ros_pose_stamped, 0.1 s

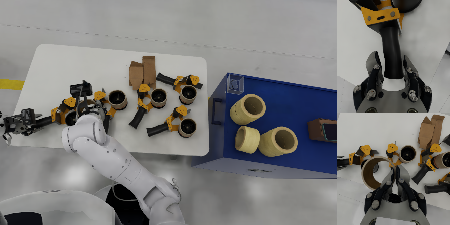R 434 21 215, 66 13 -74, 20 -98 2, 5. L 422 332 38, 32 -57 -76, -95 -21 -25, 54. Camera 154 -205 934, 34 -8 -94, -3 -100 8
right_pose: {position: {x: 0.4341, y: 0.0206, z: 0.2146}, orientation: {x: -0.927, y: -0.099, z: -0.360, w: 0.029}}
right_gripper: {position: 0.0048}
left_pose: {position: {x: 0.4218, y: 0.3316, z: 0.0376}, orientation: {x: 0.704, y: -0.619, z: 0.328, w: 0.114}}
left_gripper: {position: 0.0538}

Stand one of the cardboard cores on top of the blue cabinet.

right_pose: {position: {x: 0.4576, y: -0.0039, z: 0.2094}, orientation: {x: -0.918, y: -0.145, z: -0.370, w: -0.017}}
right_gripper: {position: 0.0000}
left_pose: {position: {x: 0.4218, y: 0.3317, z: 0.0378}, orientation: {x: 0.704, y: -0.619, z: 0.328, w: 0.114}}
left_gripper: {position: 0.0128}
